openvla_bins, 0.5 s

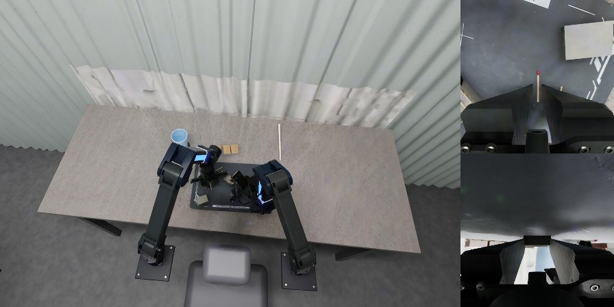R 15 141 1228, -61 -26 75, -69 64 -34, 32. L -92 156 1219, 5 63 78, -97 21 -11, 11. Camera 1161, 0 -48 -88

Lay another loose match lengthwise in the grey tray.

128 128 128 128 127 128 65 130 124 121 126 128 124 0
